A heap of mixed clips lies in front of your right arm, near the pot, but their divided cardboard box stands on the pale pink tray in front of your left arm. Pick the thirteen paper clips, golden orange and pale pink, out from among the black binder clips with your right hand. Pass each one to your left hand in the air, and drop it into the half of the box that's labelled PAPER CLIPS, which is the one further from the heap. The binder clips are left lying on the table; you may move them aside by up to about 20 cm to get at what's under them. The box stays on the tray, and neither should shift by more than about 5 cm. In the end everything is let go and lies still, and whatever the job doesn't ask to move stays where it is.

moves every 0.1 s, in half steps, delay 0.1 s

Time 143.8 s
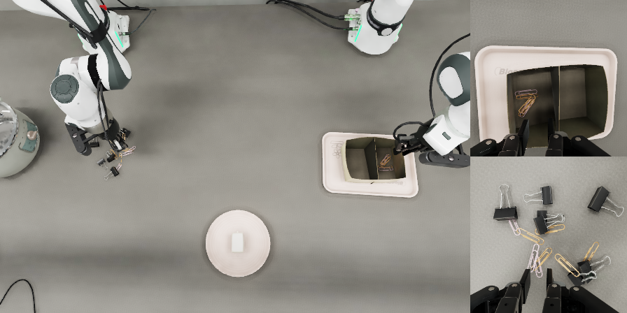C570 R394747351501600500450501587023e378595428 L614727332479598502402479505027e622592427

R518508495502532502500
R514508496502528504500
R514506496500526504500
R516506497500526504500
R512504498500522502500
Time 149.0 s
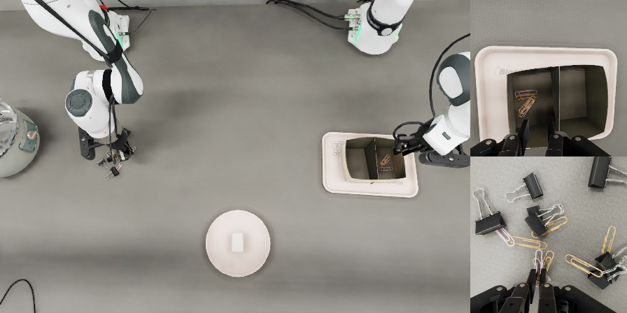C570 R396757348500600500474500597010e386601419 L614727332479598501402479505027e622592427

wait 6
R498494502500500500491
R498488502500500500491
R500472502500500500491
R500454502500500500492
R500430502500500500492
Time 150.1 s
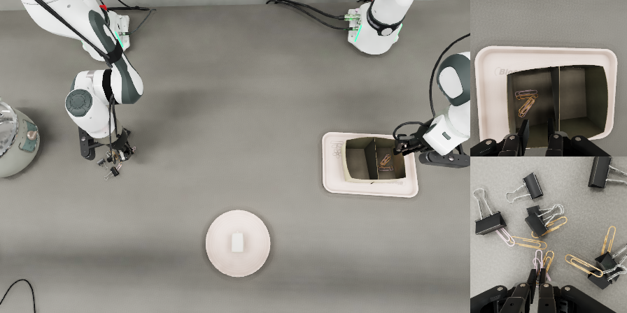C570 R396757348500600500474500597009e385601420 L614727332479598501402479505027e622592427

R498408504500500500492
R498418506
R498436510
R496458514
R494472514
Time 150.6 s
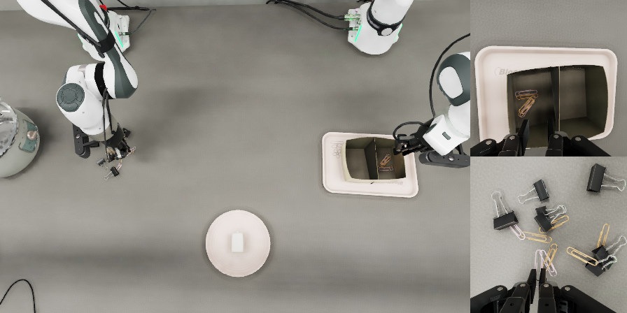C570 R397749346501600499473501596009e382597425 L614727332479598501402479505027e622592427

R492478510
R496480506
R498482504
R500488502
R500494500
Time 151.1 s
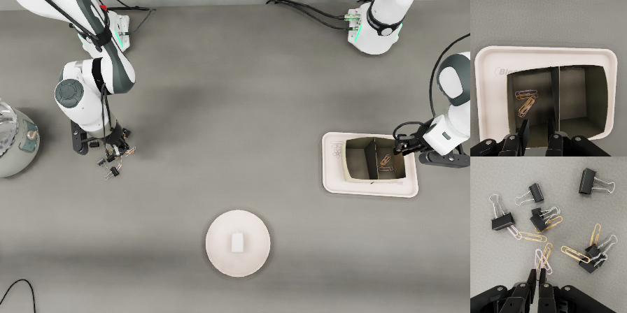C570 R396746348500600500474500597009e381596427 L614727332479598501402479505027e622592427

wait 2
R500504498
R500504498
R500504498
R500504498
R500504498
R500504498
R500504498
R518500495500482504492 L476498503500500504500
R538496495498466508492 L452496504500500510500
R556492492496454510492 L432494506500500514500
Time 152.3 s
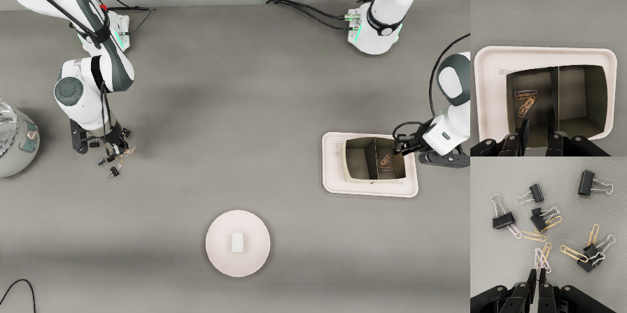C570 R396745348499600500471500596009e380595428 L613727332479598501402478505027e622592427

R570490490496446508492 L420492509501500516500
R572488488496444508492 L418492511501500518500
R569488484496442508492 L418490513501500518500
R565488482494440510492 L418488513501500518500
R565490482494440510492 L418488513501500518500
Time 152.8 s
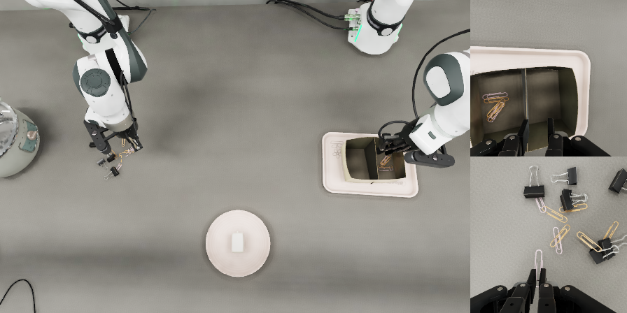C570 R408743348493600495443501582009e383595430 L600726332470595501405470504027e621592427

R565492482494440508492 L416486513501502520500
R567492482494440508492 L416486515501502520500
R567494480492440508492 L416486515501502520500
R569494478490440506492 L417486517503502518500
R571496478490440504492 L415486517503502518500
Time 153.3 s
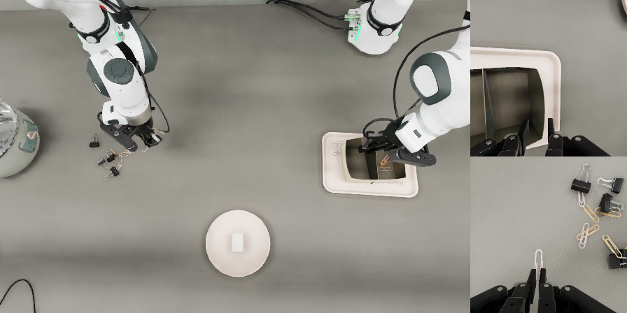C570 R419740348491599487418500557009e385595431 L586725333460592501408460504027e619592427

R571496480490440504492 L415486517503502520500
R571496478488440504492 L412486515503502520500
R573494478488440504492 L414488515503502520500
R573494480488440502492 L414490513503502520500
R573494480488440502492 L414490513503502520500
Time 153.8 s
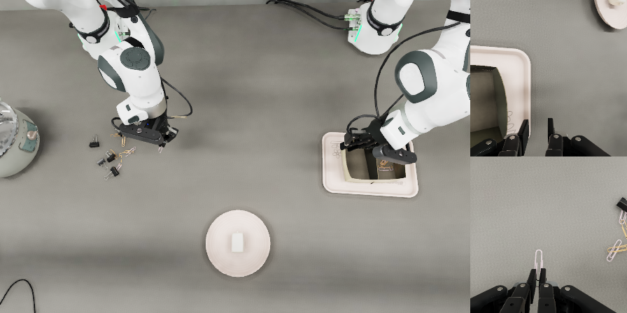C570 R431738346494597478403500524009e387596432 L572722335451587501413451503027e617592428

R573494480488440502492 L412492511503502520500
R573494480488440500492 L412492509503502520500
R575494477488440500492 L412494507503502520500
R575494477488440498492 L412494505503502520500
R573494476488440498492 L410494501501502520500
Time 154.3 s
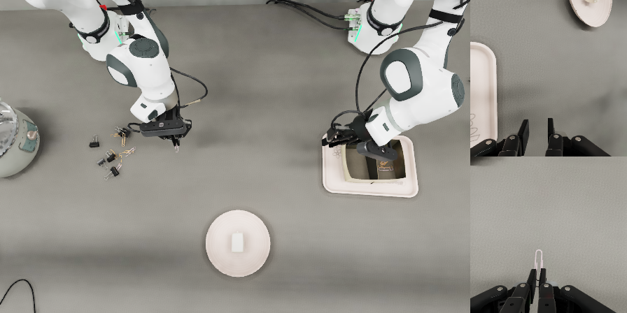C570 R444735346504595470401500489009e389596432 L558721338442582501418442502027e615592427

R571494474488440496492 L408492499501502520500
R571494474488440496492 L408492497501502520500
R571494474488442494492 L408492497501502518500
R571494474488442494492 L408494495501500520500
R573494476490442492492 L408494495501500520500
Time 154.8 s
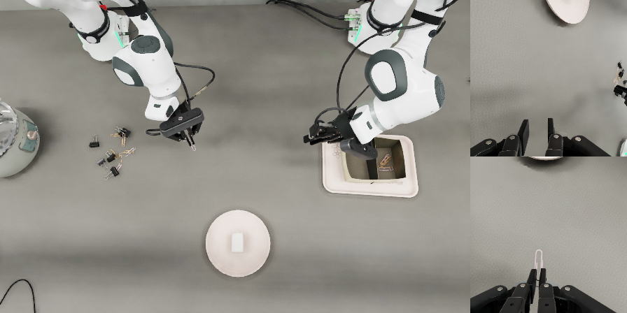C570 R456733345517593467412500453009e389597429 L544719340434575501425434502027e613593426

R575494475490444492492 L408494495501500520500
R575494475492444490492 L408494495501502518500
R577494475492446488492 L408494495501502518500
R579492475494446486492 L406494495499500520500
R581492473495446484492 L406496495499500520500
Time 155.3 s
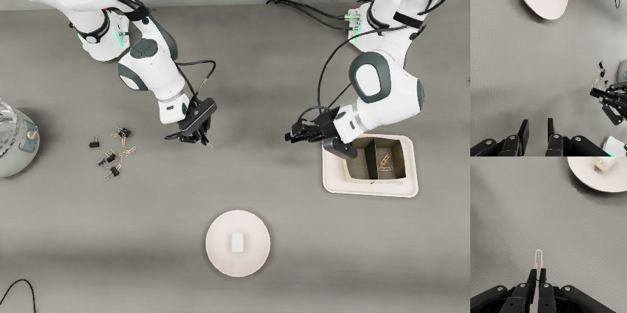C570 R468731344531591471435498424009e385600421 L530717341427568501432427501027e610595423

R581492473495446482492 L406498495499500518500
R583492473497446482492 L408500495501500516500
R583492473499446482492 L408504493499500516500
R565492476499462484492 L430506490498500512500
R563490474499466484492 L436512488498500510500
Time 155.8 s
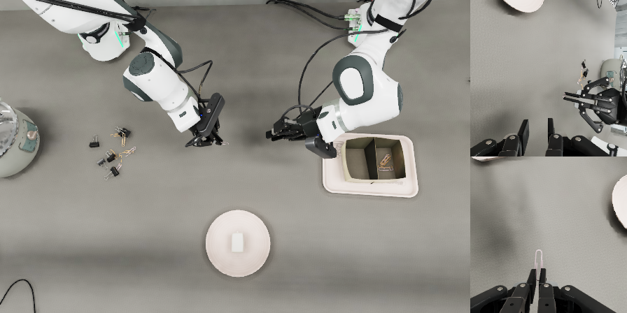C570 R480730343544588481464498407009e377606409 L516716343421561502439421500027e606597420

R557490476500468486492 L440516488498500508500
R557488482500466486492 L440516488498500506500
R545486480500474488492 L450514488
R539486477500478488492 L456514487
R535488477500480488492 L460514487
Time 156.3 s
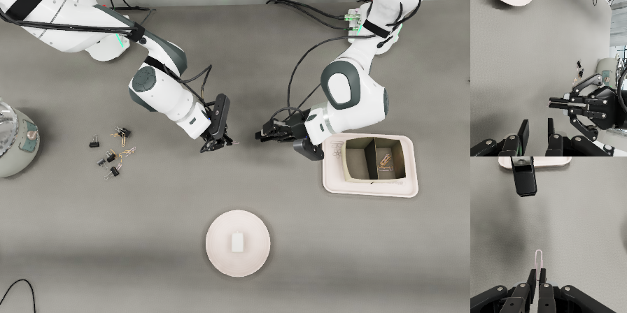C570 R487730343551586490482499402009e372614400 L508719343419558502442419500027e604600416

R533486481502480490492 L462514487
R533484481502482490492 L462516489
R531484481502482488492 L462516489
R531484479500484488492 L464516491
R529484481500484488492 L464514491
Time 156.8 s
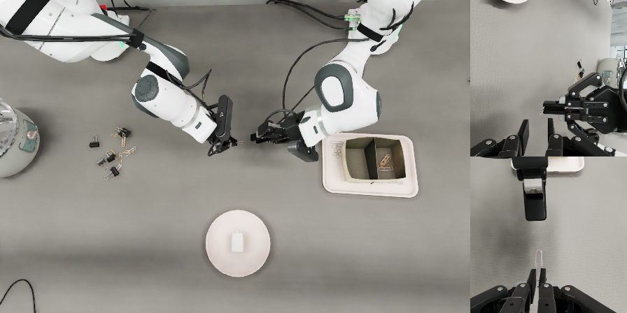C570 R491730343553585496492500400009e370618396 L505721343419558502442419500027e602602414

R525484481500488490492 L470510491
R519484481502492490492 L474508489
R515482481502494490492 L478504489
R511482482500496492492 L480504489
R511482484500496492492 L480502491
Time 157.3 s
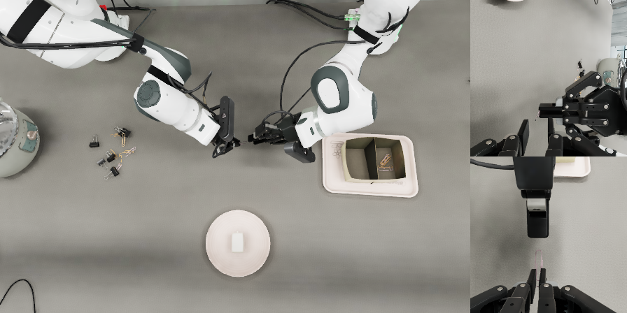C570 R493730342554584498497500400009e369621393 L503722343419558502442419500027e601603413

R509482484500496492492 L480504491
R510486486502498492492 L482504493
R506492490 L488504494
R504498496 L496504496
R504502502
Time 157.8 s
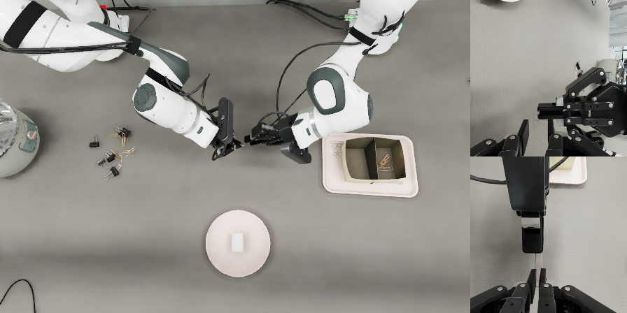C570 R494728340557582499498500400009e367623392 L500722342418557502443418501027e600604412

R504500506 L504498498
R502498504 L504496500
L502496502
L502496504
L500496504
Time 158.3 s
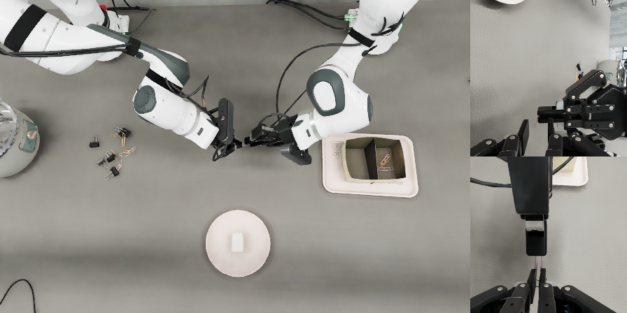C570 R494728340558581500499501400009e366624391 L501723341418558501442418501027e599604412

L502496504
L502496504
L502496502
L502496502
L496500502
L490504502
L486508502
L484512501
L486514498
R496502500 L488514494
R496502500 L490516492500498500474
R496502502 L492514490500498500474
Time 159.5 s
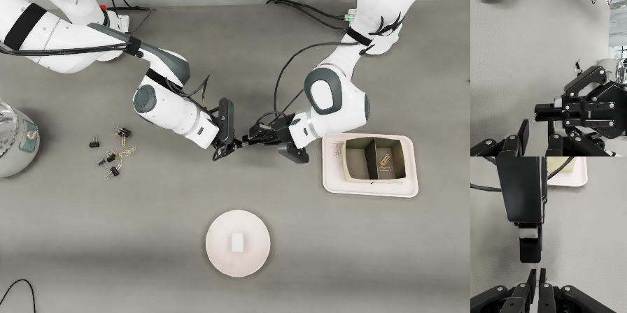C570 R495728340558582499498500400009e367624392 L499723343418557502443418501026e599604412

R498502502 L494514490498498500475
R498504504 L490508494500500502490
R500506506 L488504494
R502504506 L488504494
R502504506 L488502496
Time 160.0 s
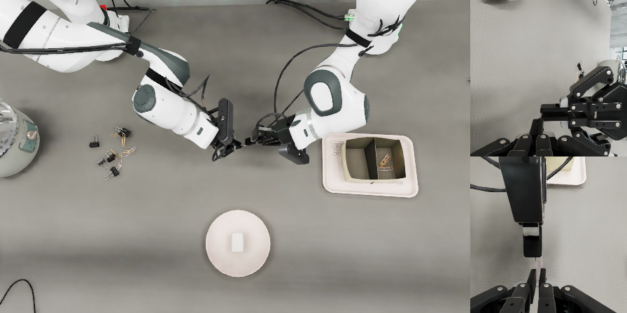C570 R494728339557582499498500400009e367623392 L499725342418557501443418501003e598605411

R504502508 L490500496
R506500508 L492498496
R508498508 L494496498
R508496508 L496496496
R508496508500498498515 L496494496
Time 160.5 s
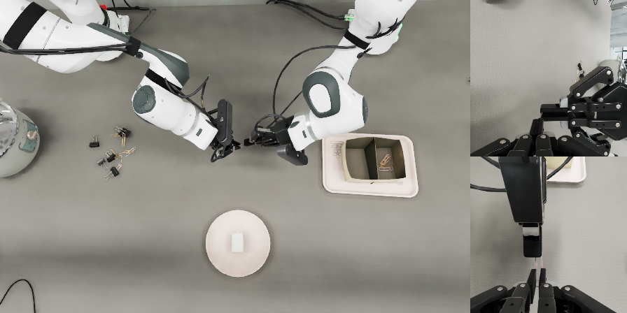C570 R493729339557582499498500400009e367623392 L498725342418557501443418501003e598606411

R508496508500498498515 L496494496
R502500508500498498515 L504490496
R496504504500500498506 L516488499
R462510501500490504500 L554496498500500492500
R434514504498478508500 L586498495500500486500
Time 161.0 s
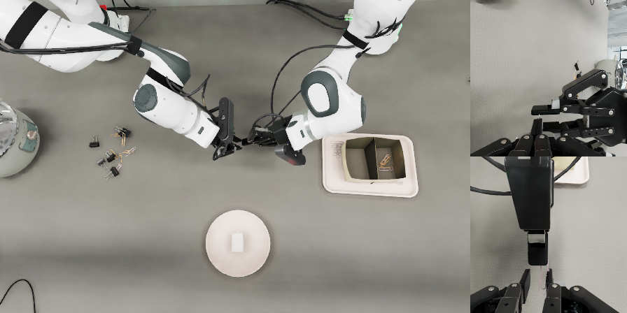C570 R494729341557582500499500400024e367623392 L497724342417556501444417501001e598606411

R414516507500472512500 L608500492499500482499
R396518511500466514500 L634498492501498478499
R390520516500464514500 L652496491501498476499
R398514507498466512500 L644496507503500476499
R400510501494466512500 L637496523505500476499
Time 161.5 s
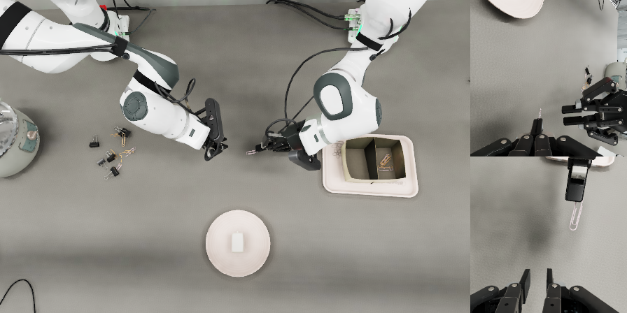C570 R481732343549587510517501401024e359622392 L509725336422562500438422503001e601604412

R400510499492464512500 L633496534507502476499
R404510497492466512500 L627496536507502476499
R398510495490466512500 L629496534507502476499
R394510494488464514500 L631496534507502478499
R394508492486466514500 L627496534507502478499
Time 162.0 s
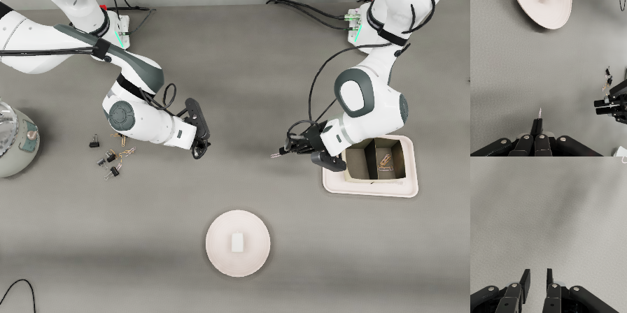C570 R468734346541589518535503407024e352622393 L525725334429571499429429504001e605600415

R392508492484464515500 L629496536507502478499
R388508492484464515500 L631496536507502478499
R390508492484464515500 L625496538507502480499
R386508492483464517500 L627496538507500478499
R384508492483464517500 L629496538507500478499
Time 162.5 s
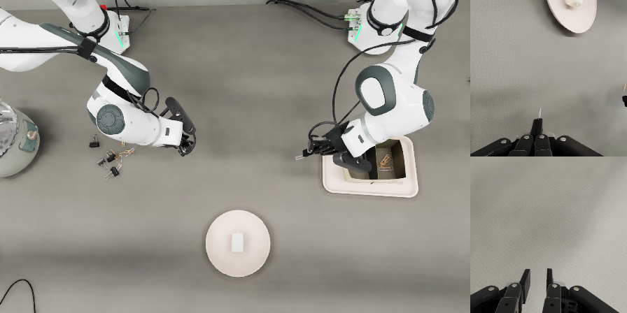C570 R451737349530593523557502418024e346620396 L545726332439579499421439505001e610597419

R390506492482466515500 L623496538507500478499
R386506492480464515500 L625494538507500480499
R384506490480464515500 L625494540507500478499
R386506492480464515500 L621494540507500480499
R386506492480464515500 L621494540507500480499
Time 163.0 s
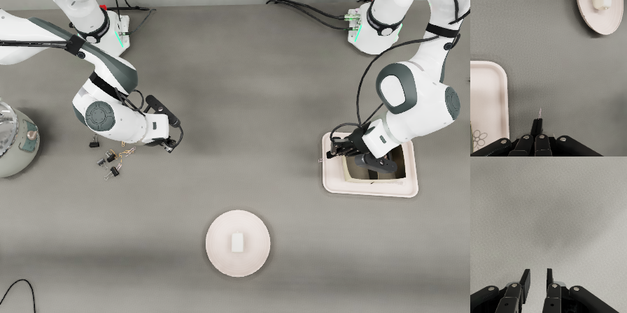C570 R435740350519596522573501432024e341616400 L563727330449586499414449506001e613595421

R384506492478462515500 L623494542507500480499
R388506492478464513500 L619494542509500480499
R386506492478464513500 L619494542509498478499
R386504492478464511500 L621494542507498478499
R392504490478464511500 L615494542507498480499
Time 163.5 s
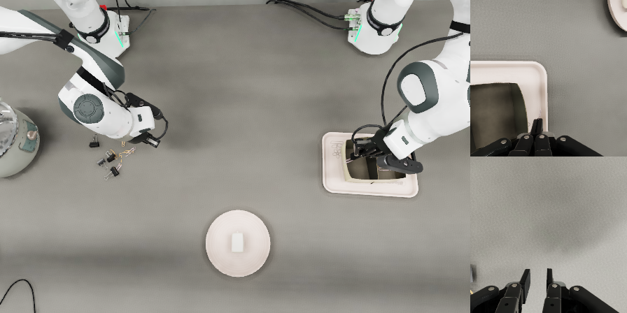C570 R418743353510598518586501450024e336612406 L581727329459591499409459506001e617594423

R392504490476464509500 L617496542507498480499
R394506488476464509500 L615496542507498480499
R400506489476466507500 L610496544507498480499
R422500487480474507500 L584494545508498486499
R432502486482476507500 L574492548508498488499
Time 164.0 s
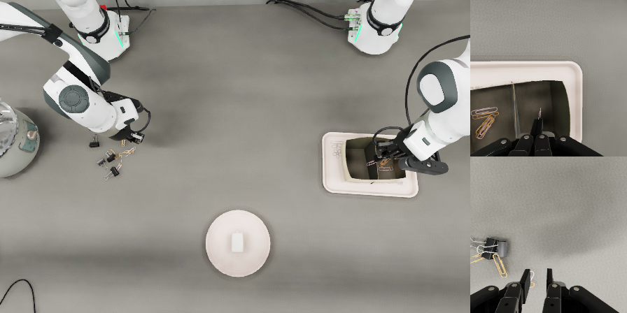C570 R403746354504599512595500468024e332608413 L598727327469595498405469507001e619594423

R439502484482478507500 L566492548508498488499
R443502482482480505500 L566494548508498488499
R445502482482482505500 L562494548508498490499
R447502480484484505500 L556494548508498490499
R451502480486486504500 L552492548508498492499
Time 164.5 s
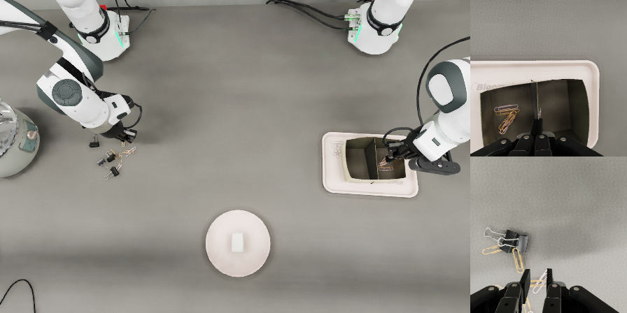C570 R396748355502600507598499478024e330606416 L606728327474596498404474507001e620594423

R453502480486488504500 L548492546508498492499
R455502477486488504500 L546492547508498492499
R455502479486488504500 L546492547508498492499
R457500479486490504500 L542492547508496492499
R463498477488492504500 L536490547506496494499
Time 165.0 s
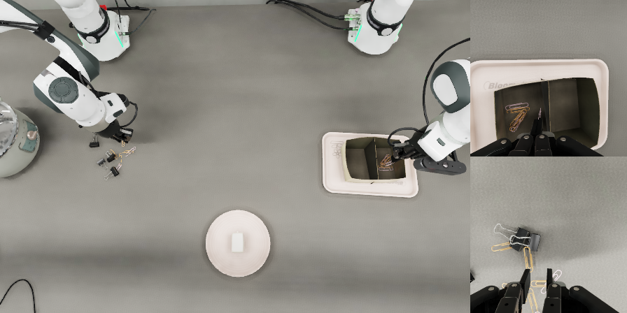C570 R392749356502600505599499484024e329606418 L610728326476597499403477508001e621594423

R467496477488494504500 L532490547506496496499
R471494477490494504500 L528490547506498496499
R473494477490494504500 L528492547506498496499
R473494477490496504500 L528492547506498496499
R473494477490496504500 L526494547508498496499
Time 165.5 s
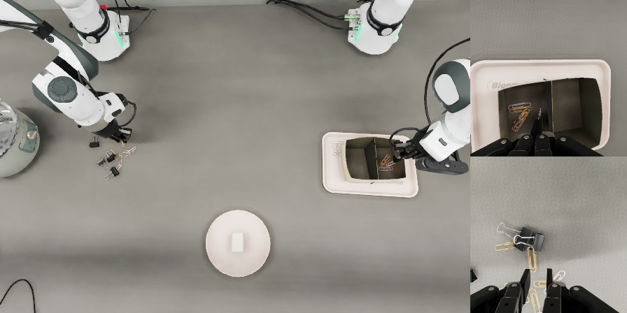C570 R391750356501600504599499485024e329606418 L611728327477597499403477507001e621593424

R477494481492496502500 L521492543506498496499
R484496487494498502500 L513492534
R492498494 L505494520
L500498510
hold
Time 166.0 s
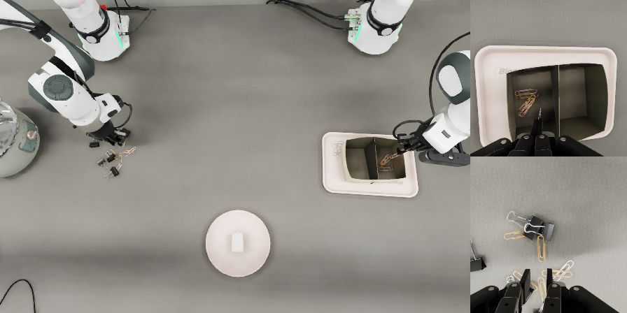C570 R387749353500600500599500487024e329605420 L614726333479598501402479506001e622592428

L500504494
L500504492
L500504492
L500504492
L500504492
L500504492
L500504492
L500504492
L500504492
L500506494
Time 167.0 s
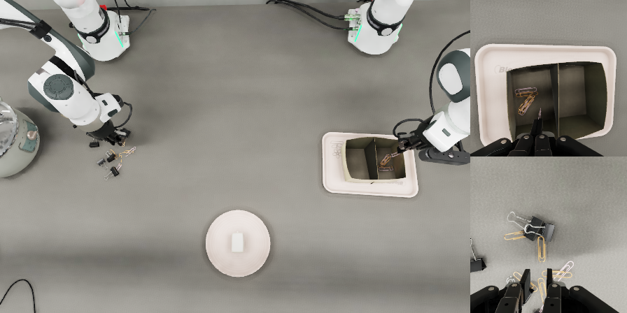C570 R387749353500600500599500487024e329604420 L614726333479598501402479506001e623591429

L500506496
L498504498
hold
hold
hold
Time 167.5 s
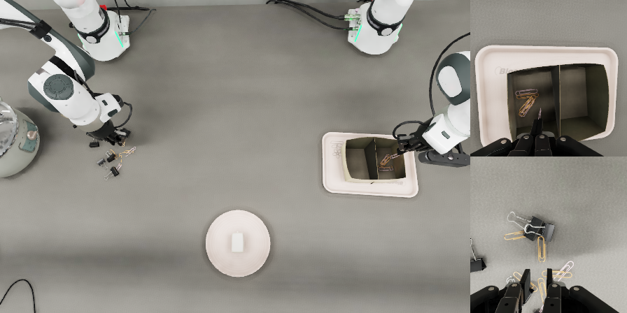C570 R387749353500600500599500487024e329605420 L615727332479598501402479506001e622592427

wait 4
R502504508516502497500 L498514502
R503510516532502495500 L498530502
R507520522548504492500 L498544502
R519530523556502486500 L498554500
R525538517545500482500 L498558496
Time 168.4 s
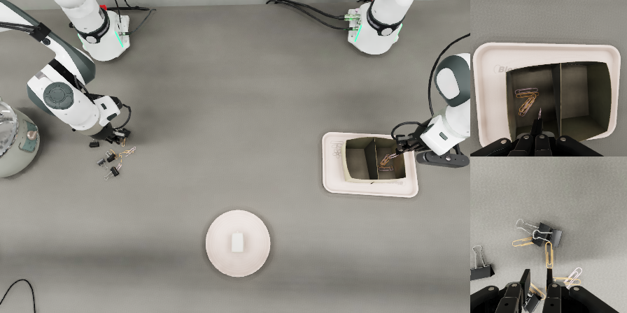C570 R385750355496599511599505485024e328607418 L614729333480598503402480506001e622592426

R528544513531498483500 L498556492
R526534513521498483500 L498542492494500504499
R520526513516498487500 L500536492494500504499
R512516510512498492500 L500532490494500504499
R508512508510496494500 L502526490494500504499
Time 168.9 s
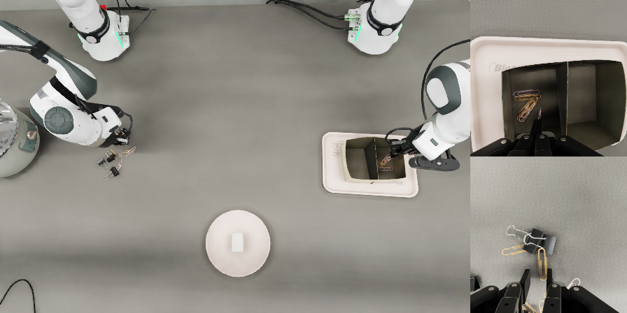C570 R387755356501597524599503484024e323615410 L614737333480598504402480505001e621595420

R508510506508496494500 L502524490494502504499
R510512506508496494500 L502524490494502502499
R508512506508496494500 L502524488492502502499
R508514506508496492500 L502524488492502504499
R508514506508496492500 L502526488492500504499
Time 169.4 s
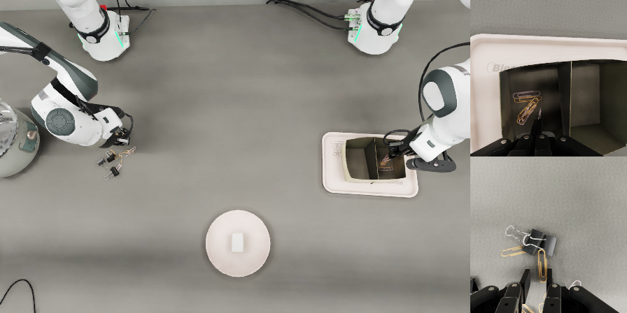C570 R387756357501597524599503484024e324616409 L614741334481598504402480505001e620596418

R510514504508496492500 L504522490494500504499
R512514504506496492500 L506520490494500502499
R512512502506496492500 L504514490494502502499
R512510502506496492500 L504510488494502502499
R510510502506496492500 L504508488494502504499
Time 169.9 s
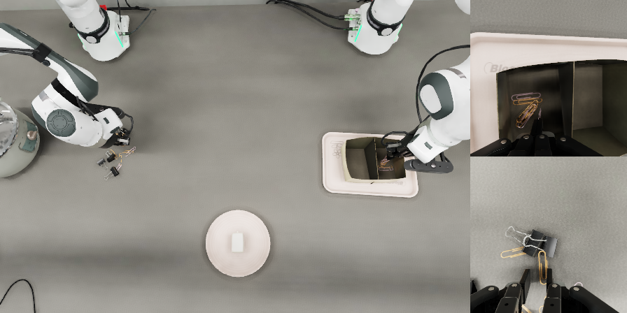C570 R387757357501597525599503484024e324616409 L614743334480598504402480505001e620597417

R510510502506496492500 L506506488494502504499
R510510502506496492500 L506506490494502504499
R510508502506498492500 L506508492494500502499
R508506502506498494500 L504506496
R506502504 L500504498
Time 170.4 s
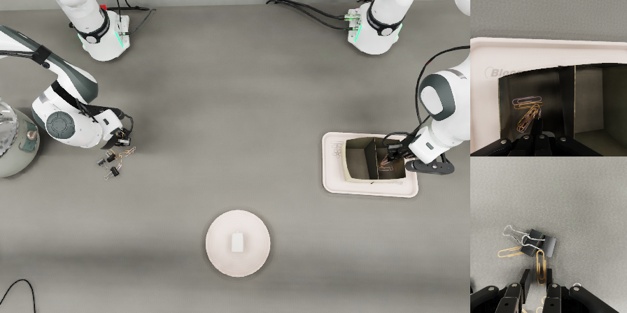C570 R387758357503597526599501486024e323618408 L614744332479598502402479506001e620597416

R504502506
R504502508
R504502508 L500498502
R504502508 L500498504
R504502508 L500498504
R504502508 L500498504
R504502508 L500498504
R504502508 L500498504
R504502508 L500498504
R504502508502502498486 L500498504500500500525
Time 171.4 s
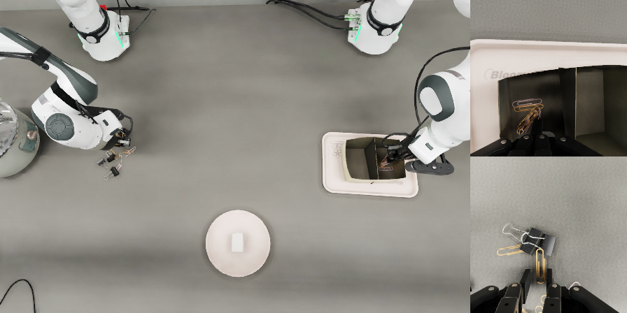C570 R387758356503596526599501487024e322618408 L614744332479598501402479506001e620598415

R504502508502502498486 L500496504500500500525
R504502508502502498487 L500496502500500500524
R500502508 L500496502500500500512
R500502508 L500496502
R500502508 L500496502
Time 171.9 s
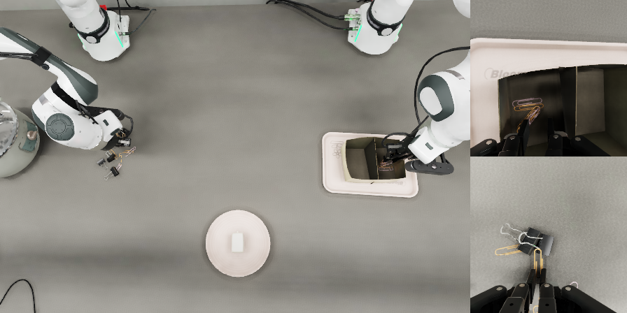C570 R388758356504596526599500487010e322619408 L614744332479598501402479505026e620598415

R500502508 L500496502
R500502508 L500496502
R500502508 L500496502
R500502508 L500496502
R500502508 L500496502
R500496508502502500491 L500484502
R500490508502502500491 L500472500
R500472508502502500491 L502446502
R500456508502502500492 L502426504
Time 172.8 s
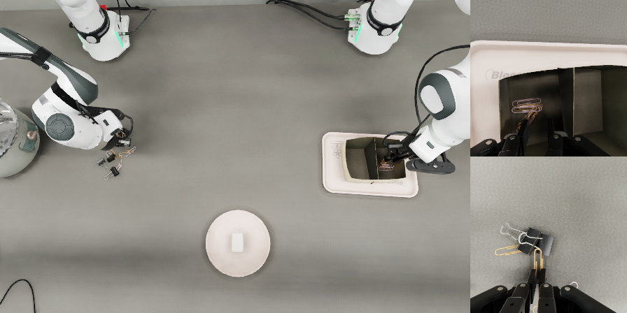C570 R388758356504596526599500486009e322619408 L614742331479598500402479506026e620597417

R498432506502500500492 L504410510
R492414504500500502492 L506402512
R486428504 L506428512
R478448507498500506492 L504460514506498498500
R478468511498500508492 L504488514506498496500
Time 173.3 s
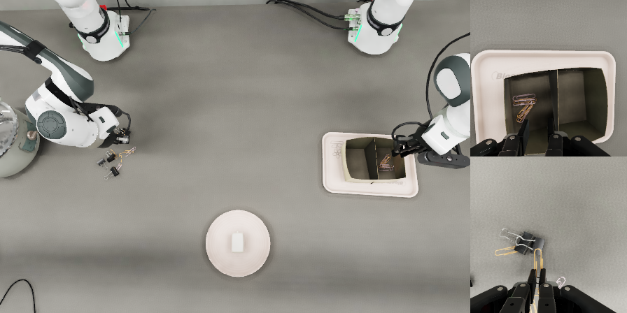C570 R391750356507596528599497485009e321617411 L614727331477597498403477507026e622592426

R480478515498498508492 L506506512508498496500
R482482515500498508492 L506510508508498494500
R482482515500498508492 L506506504506498494500
R482482513498500508492 L506504500506498496500
R482486507496500506492 L502504498
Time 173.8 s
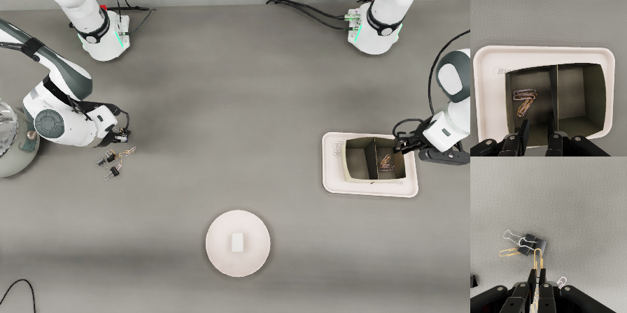C570 R390748357507596529599498486009e321615412 L614726333478598500403478506026e623591428

R484490503496500506492 L500502496
R490494500 L500502492
R498500496 L500502490
R504502494 L500502492
R508504494 L502504494
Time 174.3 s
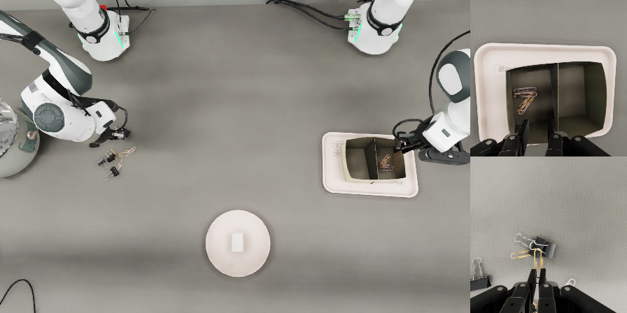C570 R387746358502596527599502486009e324611415 L614726333479598501402479505026e623591428

R508504496 L502506496
R506504496 L502506498
R506504498
R504504498
R504504500
